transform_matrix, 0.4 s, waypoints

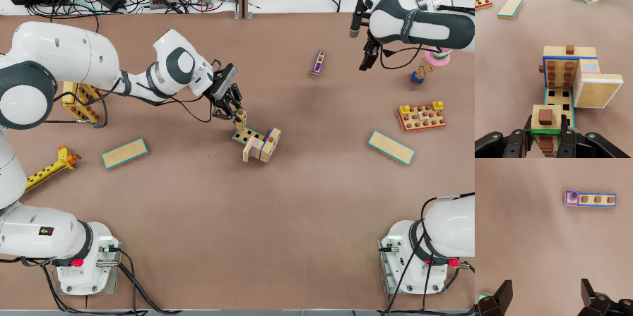R 577 -395 202, 0 0 -100, 95 -30 0, 82. L 416 26 115, -34 -62 -71, -88 47 2, 32. Camera -89 23 1038, 35 1 -94, 0 -100 -1
right matrix: 0.302 0.953 0.000 0.577 0.953 -0.302 0.000 -0.395 0.000 0.000 -1.000 0.202; gripper: 0.082
left matrix: -0.319 -0.884 -0.342 0.416 -0.631 0.467 -0.620 0.026 0.707 0.018 -0.707 0.115; gripper: 0.032

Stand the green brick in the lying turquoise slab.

right matrix: 0.297 0.955 0.001 0.576 0.955 -0.297 0.001 -0.394 0.002 0.001 -1.000 0.202
left matrix: -0.333 -0.882 -0.333 0.417 -0.629 0.471 -0.618 0.023 0.702 0.003 -0.712 0.114; gripper: 0.000
